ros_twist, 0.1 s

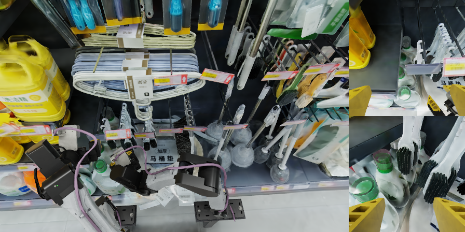R 219 185 388, 79 44 -42, 52 -85 9, 58. L 191 283 597, 84 3 -55, 4 -100 -1, 94. Camera -161 -26 1245, 57 -3 -82, -6 -100 0

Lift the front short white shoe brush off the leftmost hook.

right_twist: {linear: {x: -0.004, y: 0.027, z: -0.089}, angular: {x: -0.19, y: 0.04, z: 0.07}}
right_gripper: {position: 0.056}
left_twist: {linear: {x: 0.000, y: 0.000, z: 0.000}, angular: {x: 0.00, y: 0.00, z: 0.00}}
left_gripper: {position: 0.094}
